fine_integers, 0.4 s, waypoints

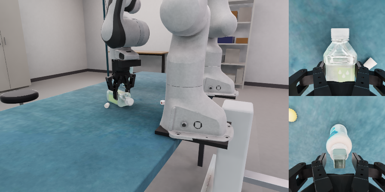R 455 -175 192, -19 -8 -98, 43 -90 -1, 50. L 299 134 44, 0 0 -100, 43 90 0, 47. Camera -152 842 276, 42 -87 -27, -90 -44 0
45508,-17533,19247,30120,6799,-3150,4978,29939,13381,4417,6871,30645,-2,4709

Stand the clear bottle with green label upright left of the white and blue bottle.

45717,-17439,20377,30029,6833,-3130,4969,29869,13333,6327,6911,30702,-90,752
